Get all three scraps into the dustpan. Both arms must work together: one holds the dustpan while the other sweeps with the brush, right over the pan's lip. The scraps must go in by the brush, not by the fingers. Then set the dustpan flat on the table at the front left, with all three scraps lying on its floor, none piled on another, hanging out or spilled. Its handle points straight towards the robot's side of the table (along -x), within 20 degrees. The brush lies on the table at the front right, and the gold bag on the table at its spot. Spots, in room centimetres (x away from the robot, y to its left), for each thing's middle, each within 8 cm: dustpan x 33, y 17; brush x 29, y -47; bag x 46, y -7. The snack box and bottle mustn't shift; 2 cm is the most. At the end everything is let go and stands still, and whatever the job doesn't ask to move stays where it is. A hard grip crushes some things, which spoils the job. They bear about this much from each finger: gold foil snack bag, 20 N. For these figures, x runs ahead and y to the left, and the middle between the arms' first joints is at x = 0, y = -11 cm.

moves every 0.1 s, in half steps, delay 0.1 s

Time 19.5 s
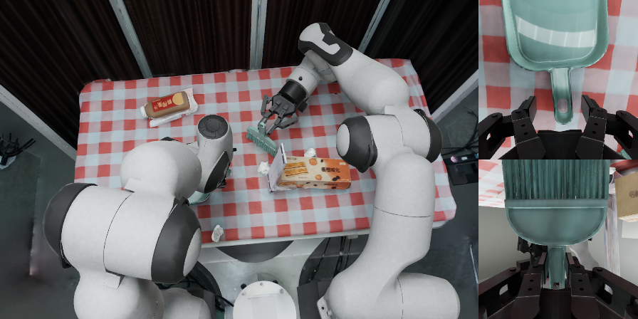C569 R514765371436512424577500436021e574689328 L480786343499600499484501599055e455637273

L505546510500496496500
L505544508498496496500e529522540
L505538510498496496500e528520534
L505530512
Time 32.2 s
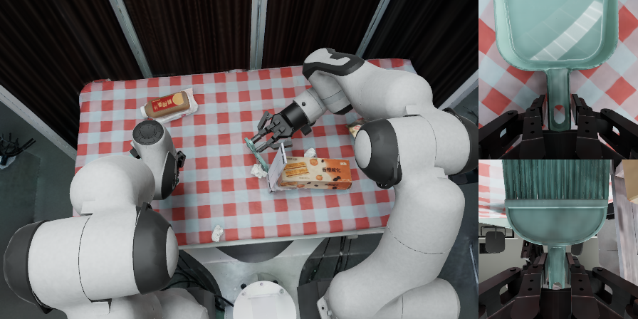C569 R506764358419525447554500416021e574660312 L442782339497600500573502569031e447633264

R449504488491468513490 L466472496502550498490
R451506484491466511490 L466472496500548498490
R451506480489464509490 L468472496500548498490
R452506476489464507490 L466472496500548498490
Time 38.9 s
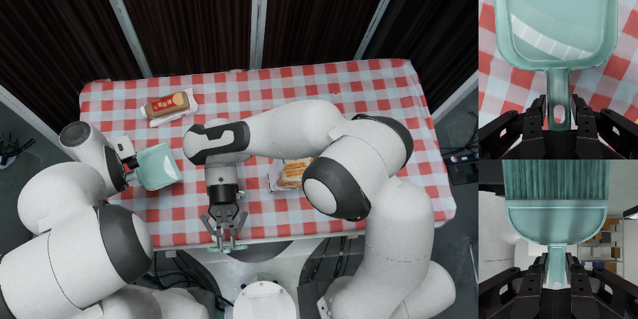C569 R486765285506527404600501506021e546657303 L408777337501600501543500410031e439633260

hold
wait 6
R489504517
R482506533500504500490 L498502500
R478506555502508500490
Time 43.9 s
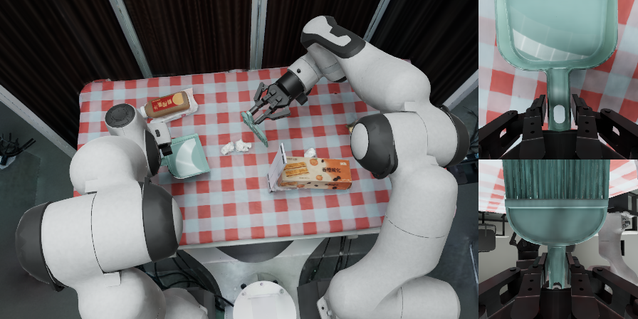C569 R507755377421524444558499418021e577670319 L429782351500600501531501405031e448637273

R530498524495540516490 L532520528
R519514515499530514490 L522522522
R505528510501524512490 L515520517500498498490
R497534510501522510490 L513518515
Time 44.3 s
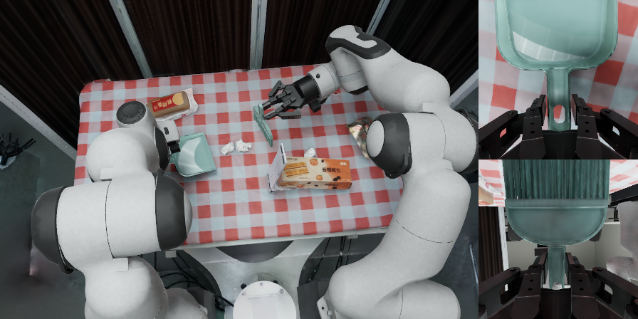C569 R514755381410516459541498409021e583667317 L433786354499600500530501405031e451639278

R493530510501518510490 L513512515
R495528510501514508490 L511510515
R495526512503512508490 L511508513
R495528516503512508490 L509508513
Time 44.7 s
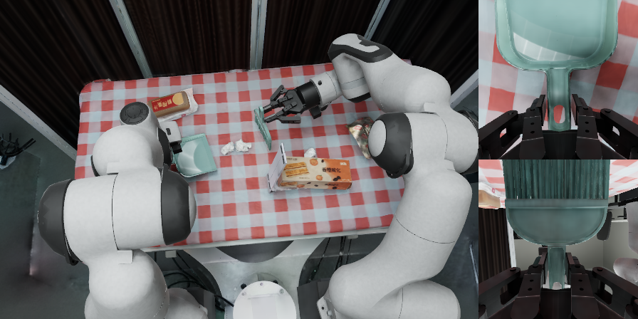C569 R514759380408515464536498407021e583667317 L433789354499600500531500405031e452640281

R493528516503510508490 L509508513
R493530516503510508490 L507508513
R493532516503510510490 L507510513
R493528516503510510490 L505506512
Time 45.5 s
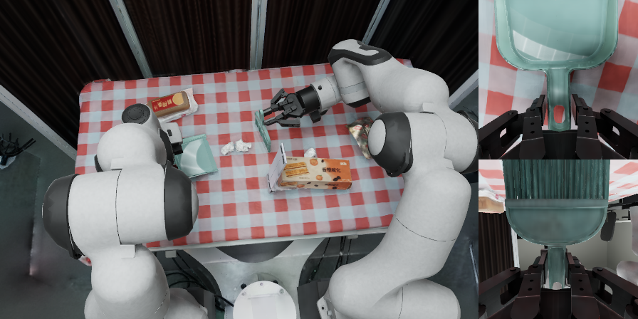C569 R514763380407514467534498406021e584669318 L434791355499600500530500405031e453641283

R493512516503508508490 L507500511
R495512512502506506490 L505500510
R497510508 L503498508
R498506506 L502498504
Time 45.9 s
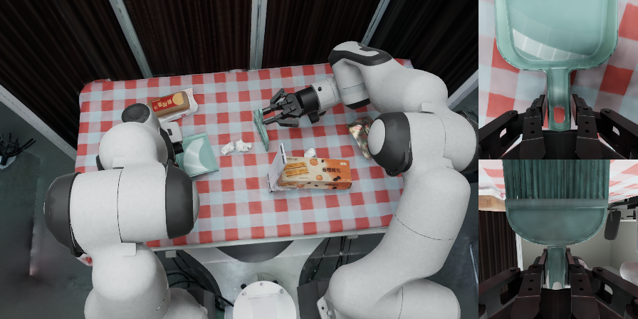C569 R514764381406512470531500405021e584670318 L435791356500600501531501405031e453642283

R500500506
R500496506
R500494506
R498496504
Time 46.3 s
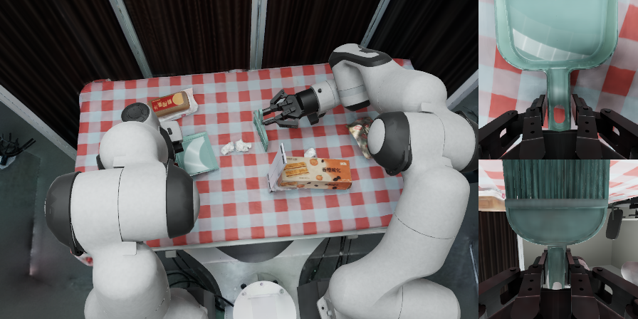C569 R514765382405511470530500405021e584671319 L435791356500600501531501405031e453642283

R498496502
hold
hold
hold
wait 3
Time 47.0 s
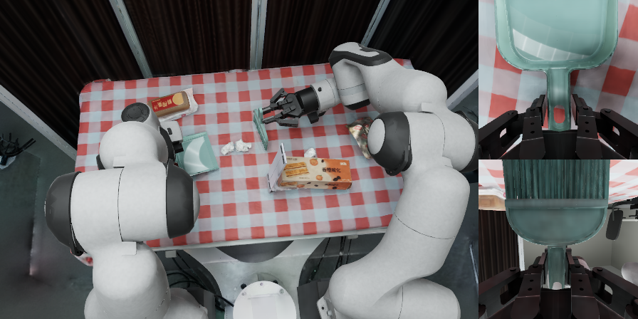C569 R514764382405511470530501405021e584671319 L435791356500600501531501405031e453642283

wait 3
R486500493 L502498494
R471498486 L503500492
R449500478 L503500490
R434502473 L505500488
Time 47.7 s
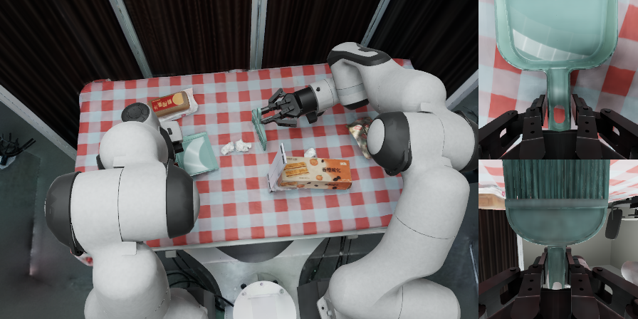C569 R512764382405511469531501405021e584671319 L435791356500600501531501405031e453642283

R426504469 L503500490
R424502464 L503500492500500502490
R428500465500502498490 L503500492
R433498463 L503500492
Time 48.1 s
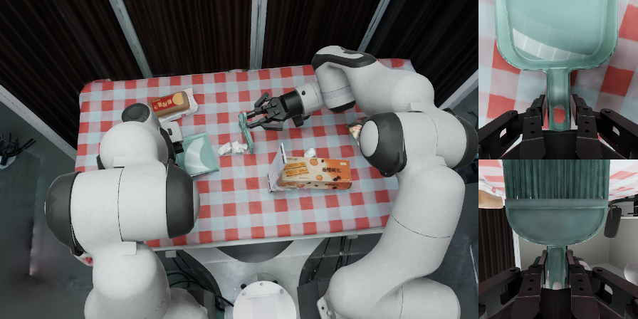C569 R500765378406510468532500405021e580671319 L435791356500600501531500405031e453642283

R434496465 L505500492
R436496465 L505500492
R434496465 L504500494
R434496465 L502498498
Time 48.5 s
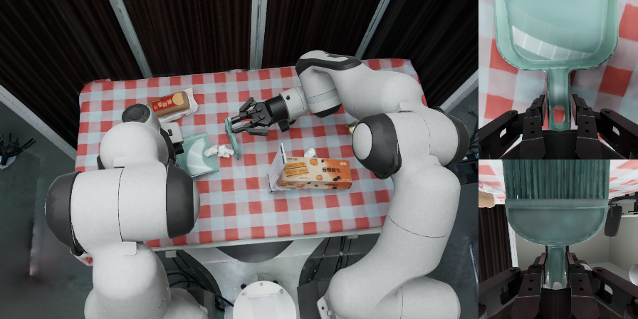C569 R489765374406509467533499405021e576670319 L435792355500600500531500405031e453642283

R434496465504504498490 L502498500500500504490
R434496465504504500490
R436496465506504500490 L498496502
R436498465506504498490 L498498502
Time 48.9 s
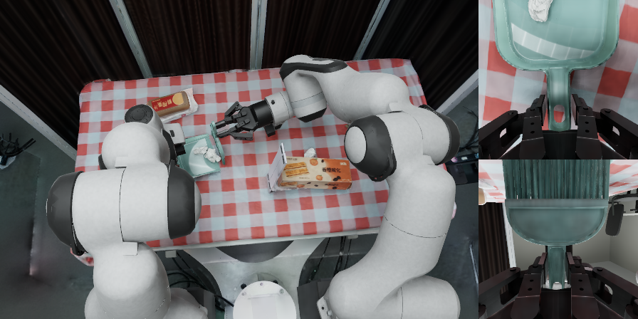C569 R478764371406509468532498405021e572669319 L436792355499600500530500405031e454642283

R436500465506504498490 L496498502
R436500467506504498490 L496498502
R458500473506504498490
R481502483506504498490
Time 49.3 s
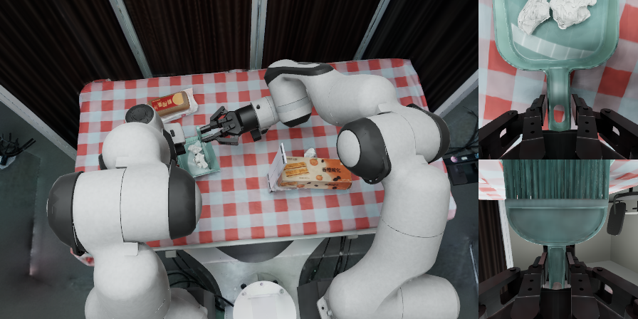C569 R468764367406508468532497405021e568669319 L435792355499600500530500405031e454642283

R514484495506504498490
R540466505506504498490
R555448510506504498490
R566436509506502498490
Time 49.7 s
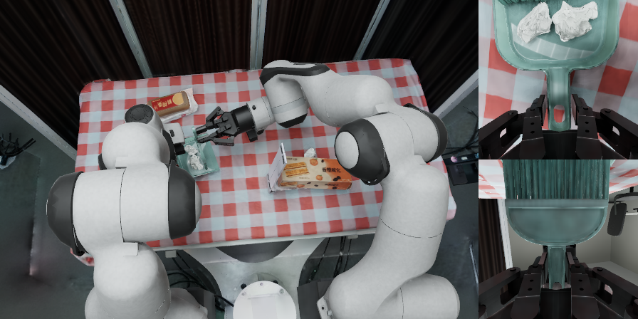C569 R466762367406508468532498405021e567668318 L435792355498600500531501405031e454642283

R583450510504510496490 L508492503
R598468509505516492490 L516484503
R606486506503522492490 L522476506
R610494506501526492490 L526470506
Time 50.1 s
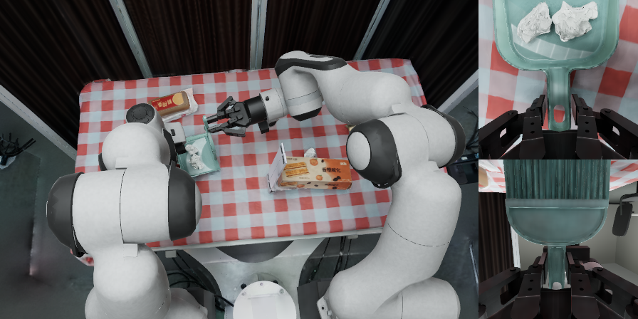C569 R476756372404510473527500404021e572663314 L436791355498600500530501405031e454641282

R608496508502528494490 L528468506
R604496510504528494490 L526470506
R601496511507530492490 L527474508
R601494513507530492490 L529480508500502500490
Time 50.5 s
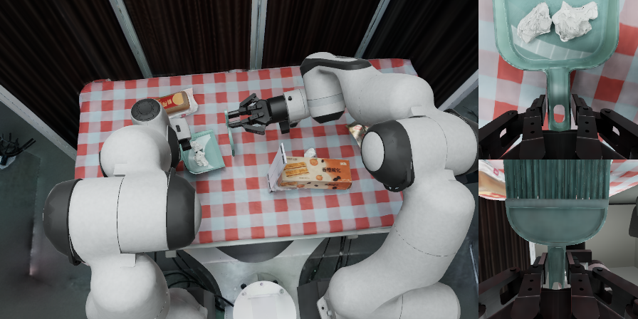C569 R491756376402512485515498401021e577658310 L440786356498600501530501405031e454640279

R599496513507530490490 L529482508
R602496509507530490490 L531486510
R602496507507530490490 L531490510498502500490
R602496505507530490490 L531490512
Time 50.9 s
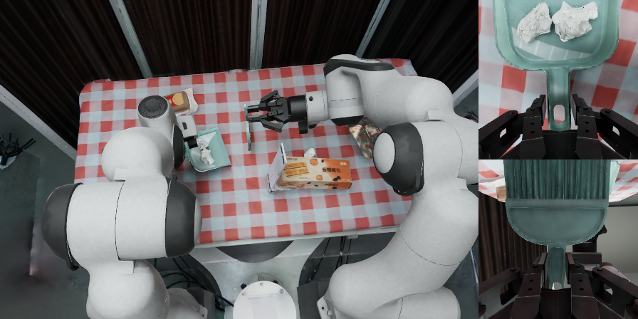C569 R505755380401514499501497400021e580654306 L445784357498600501529502404031e454639277

R602496499507532490490 L533492514498504500490
R605498494505532490490 L535494517
R603498488505532490490 L537496517498504500490
R604496480505530490490 L539498517498506500490
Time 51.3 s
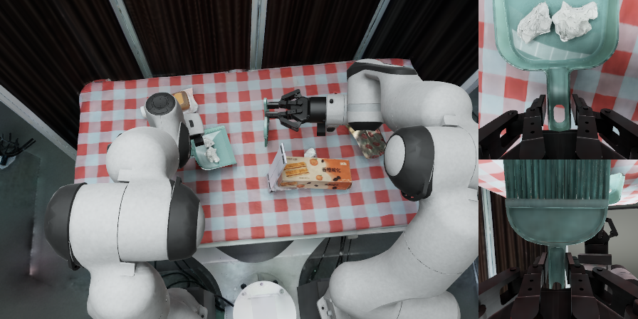C569 R519756383402517513486497401021e584650301 L450783359498600501528502404031e455638276

R604496474505530490490 L539502517
R603494469505530490490 L537504517
R603494465505530490490 L535508517498504500490
R601494463505530490490 L533512516
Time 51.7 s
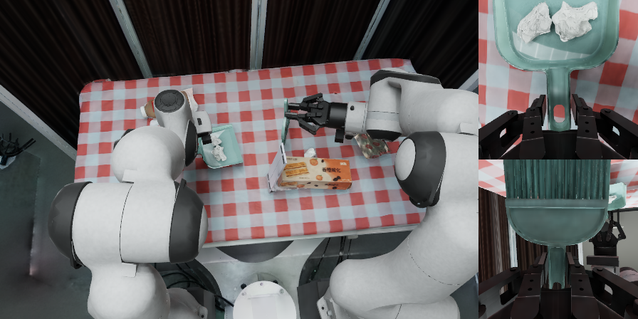C569 R534756382405520526473497404021e586647296 L455782360498600502525502403031e457639276

R599494463505530490490 L531516516496504502490
R599494463505530488490 L527522516
R601496463503530488490 L525528518496504502490
R597494463503530490490 L523534520
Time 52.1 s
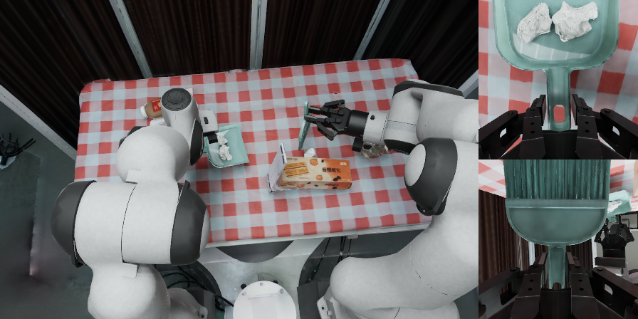C569 R549756379410523538460497408021e588643290 L460781361499600502523502403031e458639276

R591500465503528490490 L515540517
R581506466505526490490 L511544517
R568510469505522490490 L507544517
R554510474505518492490 L505540518
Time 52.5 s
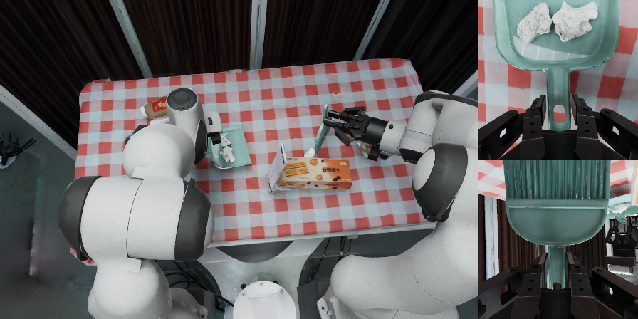C569 R562757377416525549449497414021e589641285 L462784361498600500521501402031e459640278

R536516479504514494490 L505538518
R521520484504510494490 L505536518
R511524485504508494490 L505534518
R509526487504506494490 L505532518
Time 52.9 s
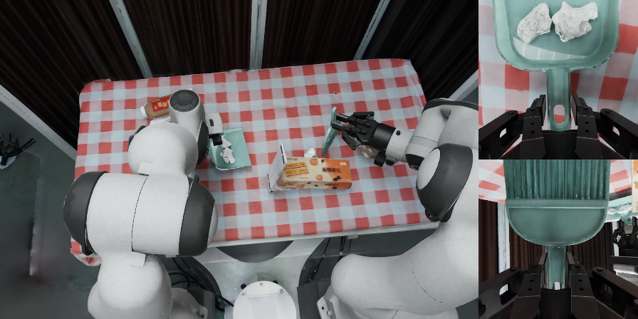C569 R567759375419526553445497417021e590641284 L462786361497600500521500402031e460641280

R509528489504504494490 L505532518
R509532491504504496490 L505530518
R511532491504504496490 L503532518
R511532493504504496490 L503530518
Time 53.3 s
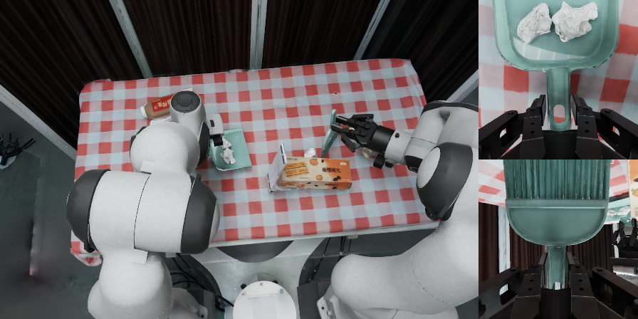C569 R567761374420527553444498417021e590641285 L462787361497600500521500402031e461641281

R512526495504504496490 L503528518
R512518497506504496490 L503526518
R512514499506504496490 L503526518
R512510501506504496490 L501524514
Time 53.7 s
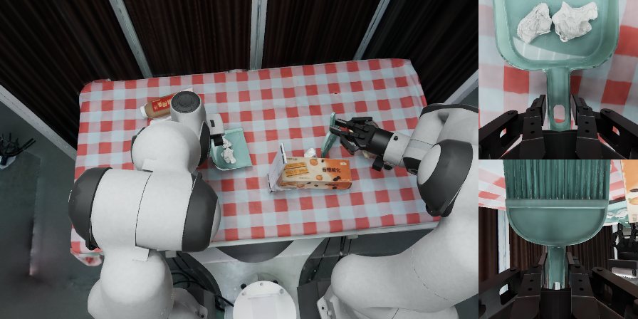C569 R567763373420527553444497417021e591642287 L462788361497600500522501403031e461642282

R512510501506504496490 L499518510
R512510501506504496490 L498510506
R510510499504504496490
R506508496 L500494500
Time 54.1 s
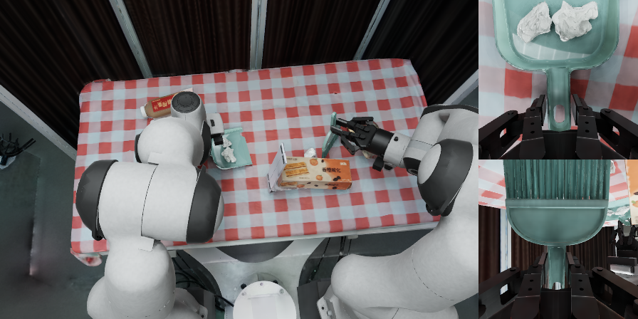C569 R568764374421527555443500418021e592642287 L462792363498600500523500403031e462644285

R502504496 L500492498
L500494496
R498498498 L500494496
R496498498 L500494496
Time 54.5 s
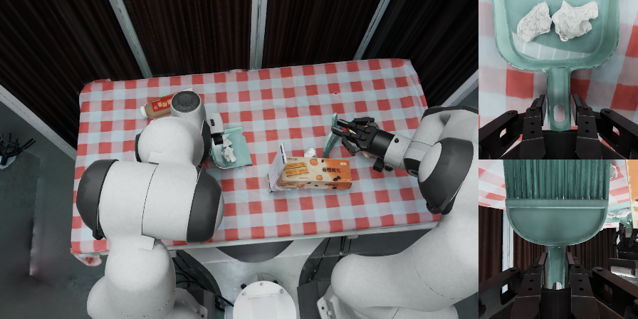C569 R569765374421527556442500418021e592643287 L462792364498600500522501402031e462644286

R496498498 L500494496
R496498498 L500494496
R496498498 L500494496
R496496498 L500494496
R496496498 L500494496
R498496500 L500494496
R498496500 L500496494
R498496500 L500498494
R498496500 L499500492
R498496500 L498500494
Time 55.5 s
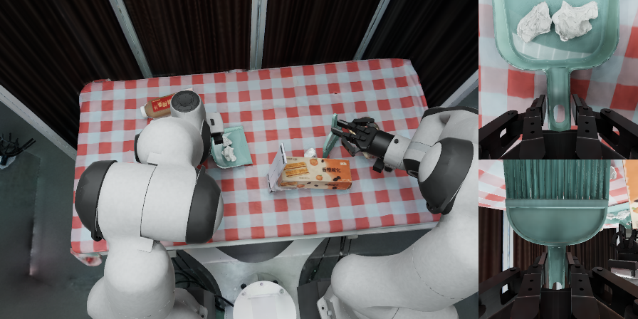C569 R569765373421527556442500418021e592643287 L462791364498600500522501402031e462644285

R498496500
R498496500
hold
hold
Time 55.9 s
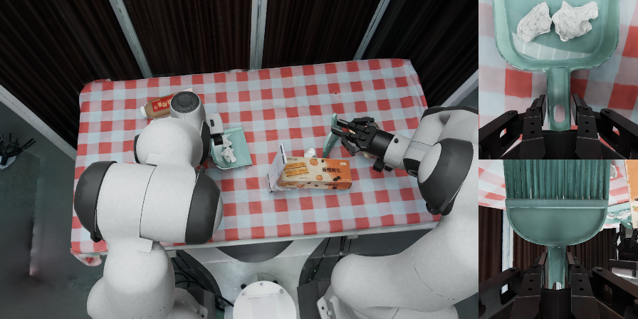C569 R569764373421527556442501418021e592642287 L462791363498600500522500402031e462644285

hold
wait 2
R487498491498502500490
R475496482498504500490 L500500502
R457496479498506498490 L500500502500500502490
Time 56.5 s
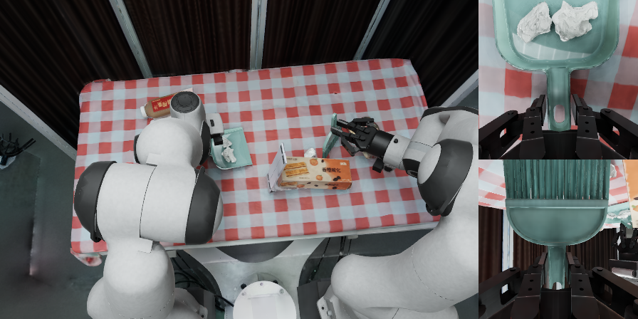C569 R568764373422527556442500419021e591642286 L462791363498600500522500402031e462644285

R447496478
R441498486
R438500495 L502500502
R439502508500496498490
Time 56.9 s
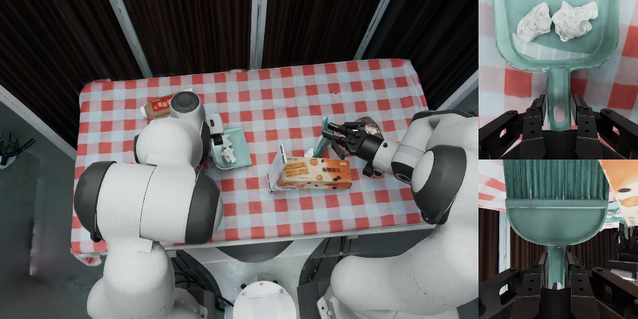C569 R560764371423528558440500420021e587640285 L462791363498600500522500402031e462644285

R439504518
R440504528502490500490
R439504538504488500490 L502500502
R438504548504486500490 L502502500500500504490
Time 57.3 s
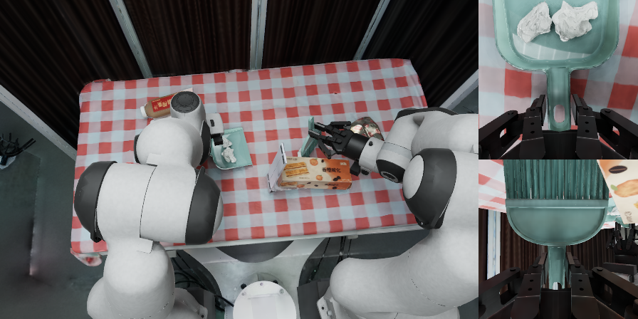C569 R550764371422529556442499419021e584640285 L462791363498600500522500402031e462644285

R438508556502486502490
R435512559502486504490
R435518561500486504490
R435520563498482506490
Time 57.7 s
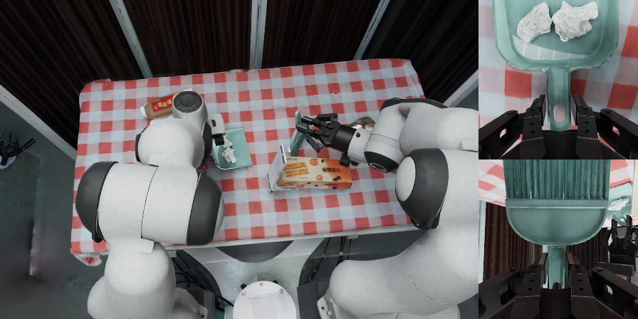C569 R541762376418528551448502415021e582641287 L463791363497600500521501402031e462644284

R435522563498480506490 L498504502
R446522546497468508490 L498504500
R460522527497456510490
R477522508499446512490
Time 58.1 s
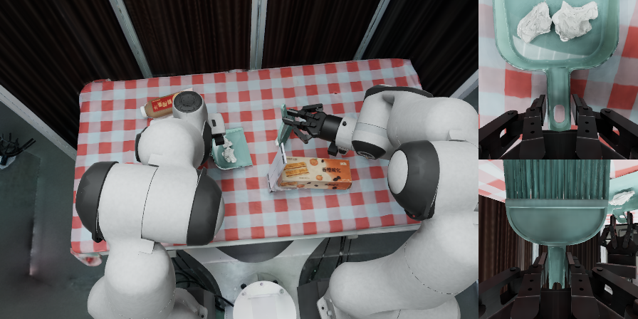C569 R531762381413527542457503410021e581644293 L463791363497600500522501402031e462644284

R490520501499444514490
R504522498497442516490 L500504500500500502490
R510524497497442516490
R504524494495444516490
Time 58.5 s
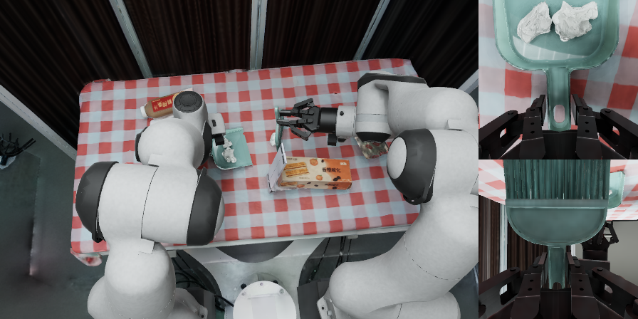C569 R527762380404522518483503402021e584649300 L463791363496600500522501402031e462644284

R497524492495444514490 L500504500
R477524488493452512490 L500504500
R459522485493460510490
R443522484493468508490
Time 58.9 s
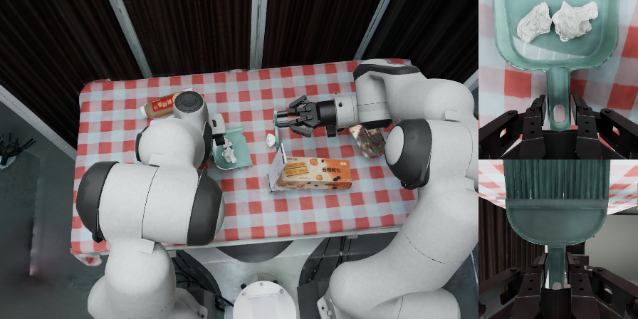C569 R524762378401516495505503400021e586656307 L463791363496600500522501402031e463644284

R433520479494470506490
R432518475494474504490 L500504500500500502490
R436514475494476504490
R438514475494482502490
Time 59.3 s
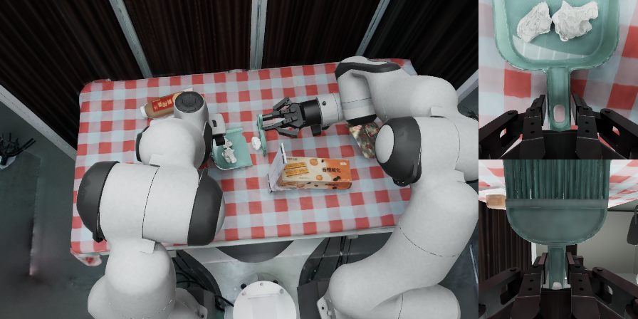C569 R512762375402513485516503401021e583659311 L463791363496600500522501403031e463644285

R439516480494488500490
R437518485494492500490
R435520487494496500490
R456518493494498500490
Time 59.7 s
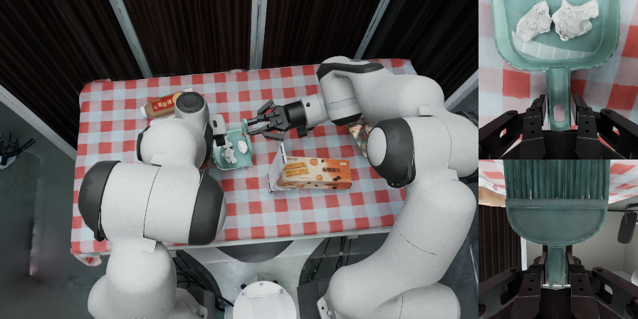C569 R501761371403513479522503402021e579659311 L463791362495600499522500402031e463644285

R478520496494500500490
R498518502492500501490
R521502510492502501490
R533490512494502502490
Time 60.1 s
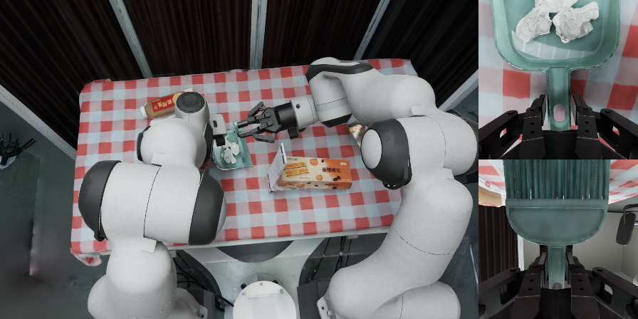C569 R496762370404514478523503403021e577659311 L463791362495600499522500402031e463644285

R541482513494502502490
R537480511494500502490
R536478507494498502490
R532480502494496502490
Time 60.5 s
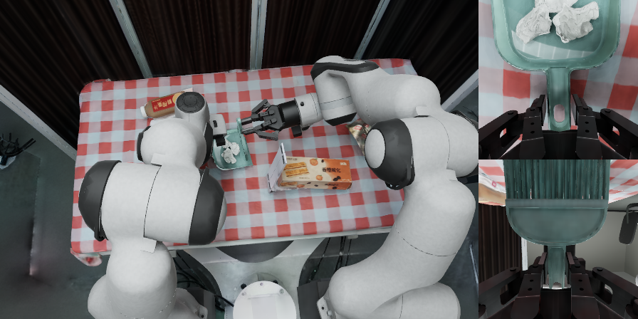C569 R499760372403514480521502402021e578659311 L463791363495600499522501402031e463644285

R530482498494496502490
R532484498494496500490
R532486496494496500490
R534488497494494500490
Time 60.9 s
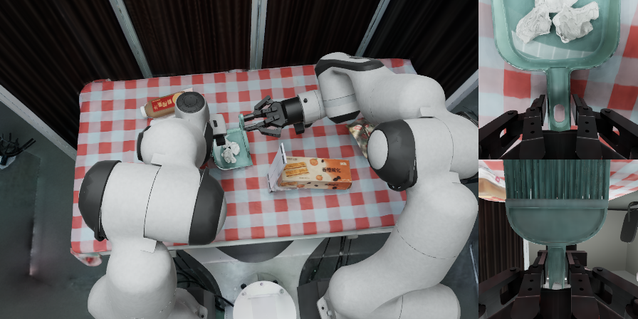C569 R500757373403513481520502402021e579657309 L463791363495600500522501402031e463644285

R534488495494494500490
R531492492494494500490
R527498490494494500490
R525502488494494500490
